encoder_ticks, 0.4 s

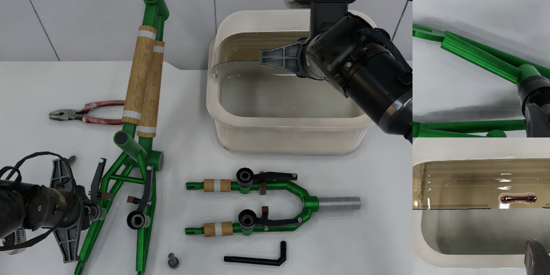R joints 32 106 -102 -29 57 42, 468 -129 319, 64 -1 -76, -2 -100 -1, 12. L joints -10 90 -38 0 20 -110, 303 256 118, 35 -7 -93, 92 19 33, 20. Camera -13 -8 852, 54 6 -84, 3 -100 -5
2412,3257,884,1723,2696,2520,12,1938,3067,1620,2045,2272,801,20

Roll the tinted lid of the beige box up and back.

2412,3257,884,1723,2696,2520,12,1938,3077,1627,2044,2254,802,34
